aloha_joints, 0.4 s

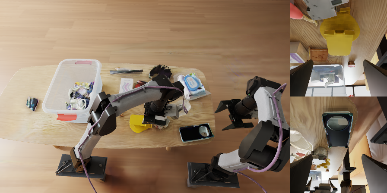R joints -21 85 71 -82 -8 57, 211 -334 146, -5 18 -98, -98 -21 1, 87. L joints -57 126 118 -89 -4 35, 228 22 123, -1 15 -99, -100 4 1, 87. Camera -137 3 865, 54 3 -84, 6 -100 0
[-0.988, 2.195, 2.056, -1.558, -0.074, 0.612, 1.00, -0.369, 1.488, 1.232, -1.423, -0.143, 0.990, 0.99]

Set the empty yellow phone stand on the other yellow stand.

[-0.998, 2.139, 2.100, -1.572, -0.069, 0.607, 1.00, -0.369, 1.488, 1.232, -1.423, -0.143, 0.990, 1.00]
